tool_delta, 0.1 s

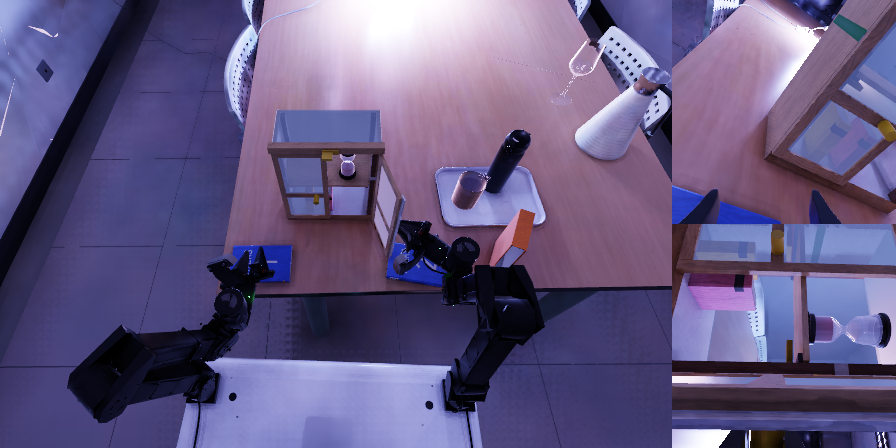R 142 821 481, -77 0 64, 0 -100 0, 15. L -227 838 409, 7 9 99, 86 -51 -2, 44. Camera 962, -2 86 51, 100 2 0

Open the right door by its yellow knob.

R494500499500498500495 L496525518499504476499
